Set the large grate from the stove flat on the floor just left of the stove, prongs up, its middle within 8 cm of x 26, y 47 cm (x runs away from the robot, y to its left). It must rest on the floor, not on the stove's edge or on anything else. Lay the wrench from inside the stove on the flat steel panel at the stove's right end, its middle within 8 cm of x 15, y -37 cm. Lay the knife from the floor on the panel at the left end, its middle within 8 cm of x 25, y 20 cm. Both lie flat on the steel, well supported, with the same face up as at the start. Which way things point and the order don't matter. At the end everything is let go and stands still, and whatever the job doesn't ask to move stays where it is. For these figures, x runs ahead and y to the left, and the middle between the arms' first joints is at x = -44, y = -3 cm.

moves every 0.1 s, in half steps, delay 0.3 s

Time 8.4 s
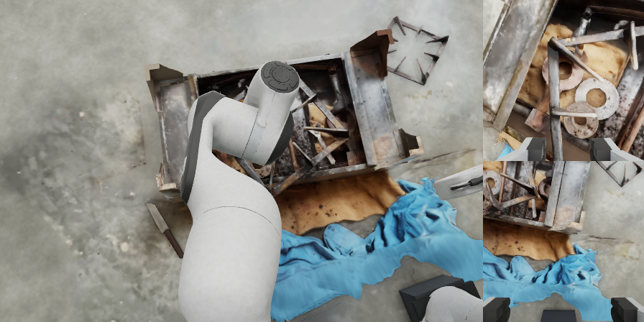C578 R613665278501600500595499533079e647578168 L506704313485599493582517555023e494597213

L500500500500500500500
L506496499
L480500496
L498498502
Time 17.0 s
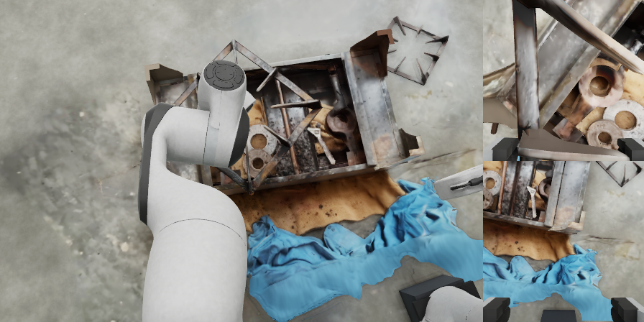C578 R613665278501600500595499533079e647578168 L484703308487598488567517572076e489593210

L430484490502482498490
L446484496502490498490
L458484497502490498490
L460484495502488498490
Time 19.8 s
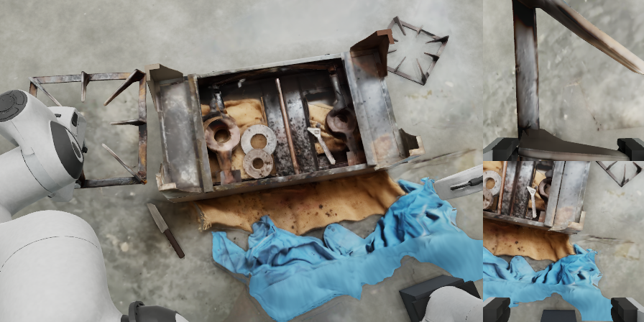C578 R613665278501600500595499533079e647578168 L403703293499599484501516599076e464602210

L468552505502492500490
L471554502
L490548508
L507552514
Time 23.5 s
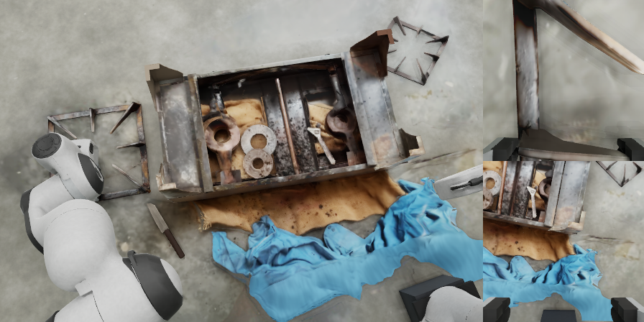C578 R613665278501600500595499533079e647578168 L393758291501599483493517598076e452638223

L501500504
L501500504
L501500504
L513500507
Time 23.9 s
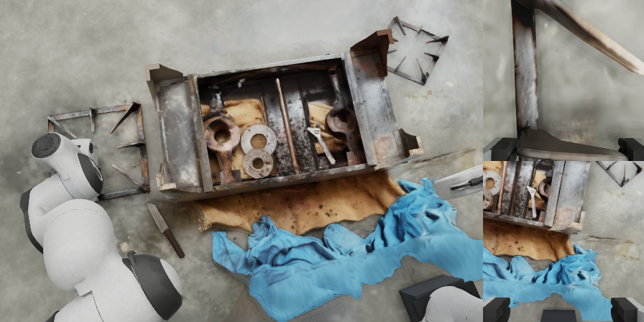C578 R613665278501600500595499533079e647578168 L393758292501599484494516598078e452638223

L527500508
L535494510
L537490508
R482518514498494498460 L524468503
R462536530497490497460 L513452497
R465534529497492497467 L505458495
R472528526497494497489 L505452495
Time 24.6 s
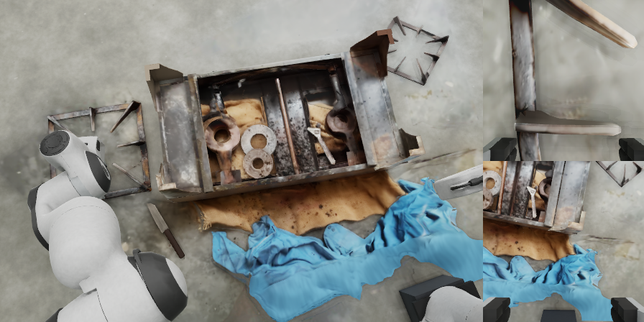C578 R612665278501600500594499533071e647578169 L398757293501599484494516599079e454636223

R474522523498492498509 L505444495
R467532527497490497500 L505428495
R466536531497492497500 L503424495
R471528528498492498500 L503434495
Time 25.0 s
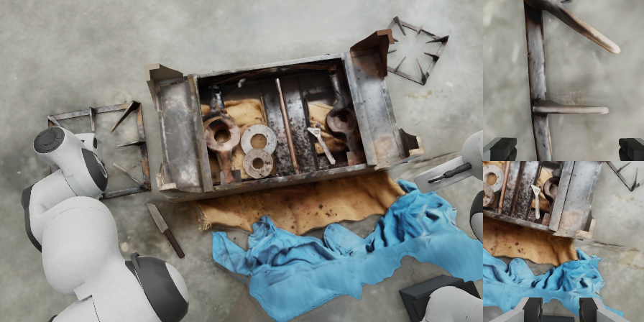C578 R606671283503600498592498539029e643574180 L399748293501599485494515599079e456629222

R468528526498490498500 L503428495
R480520516498494498500 L503450495
R481520520497494497500 L508452492500504500500
R476522523498492498500 L511450488
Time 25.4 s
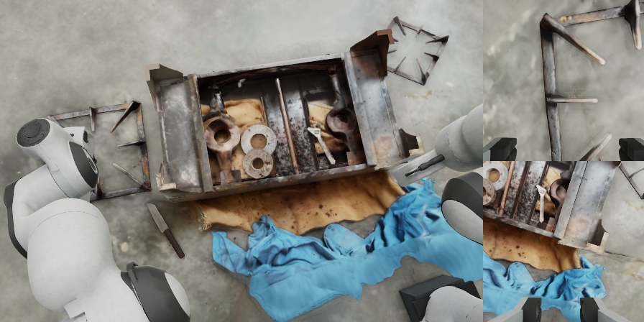C578 R600677288505600497589497545030e639571192 L399734293501599485494515599079e458619219

R465534529497492497500 L513424487500506500500
R477524519 L508446490
R477522521497494497500 L526478475500516498465
R470528526497490497500 L546492459503528497465
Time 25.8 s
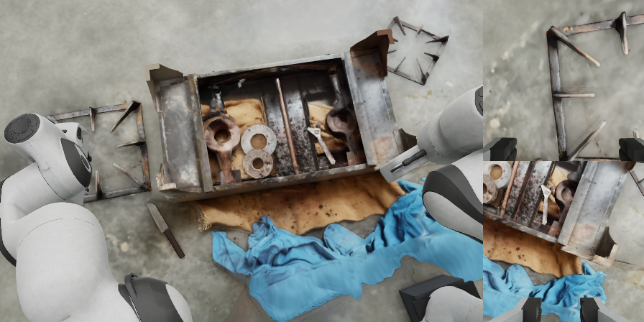C578 R595682292506600495587497550030e635571200 L400722292500599486496514599079e460612216

R467534527497492497500 L548482460504524499481
R466536531497492497500 L544482459504524499500
R466532531499490496500 L547502457504530499507
R468530526497490497500 L543508463503524497500
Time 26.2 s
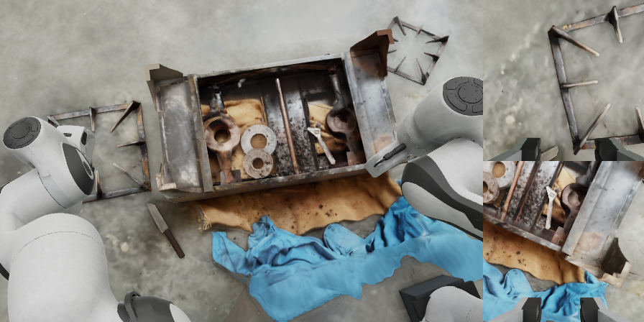C578 R590687296508599494584497553030e631572209 L405718289500599486507514599041e463604212

R467536529497492497500 L544498461504524499500
R466534531497490497500 L546494459503530497500
R467528527498492498500 L543500463504524499500
R467536527497492495500 L544500461504524499500
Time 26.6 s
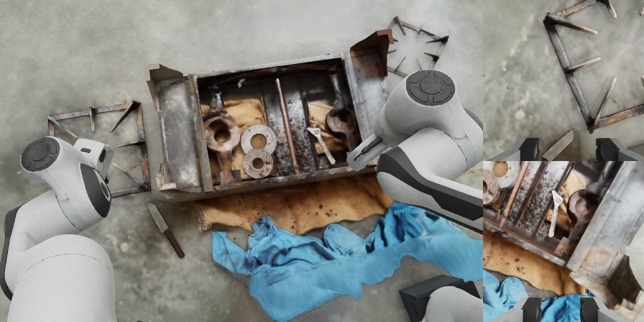C578 R583694301511599492581496559030e625575221 L414717281499599490524510597043e467596206

R468532532497490495500 L544500459504530499500
R468530526497490497500 L546502461503522497500
R467534527497492497500 L541498462504522499500
R468532532497490497500 L546500461503530497500
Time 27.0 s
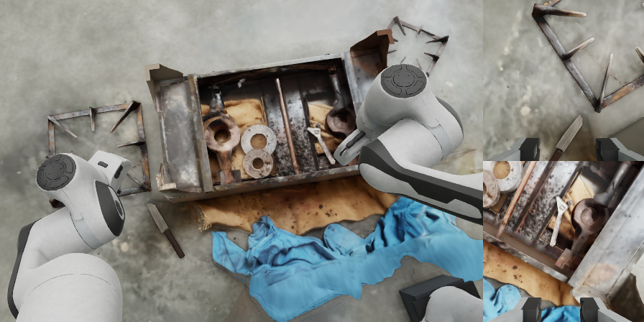C578 R576701307513599491576495565030e620579231 L423716273498600493544508589043e470590200

R467530527497492497500 L543500463502524498500
R467538527497492497500 L544498461504524499500
R469536530497490495500 L544498459504530499500
R470532524497492495500 L544502461505524497500
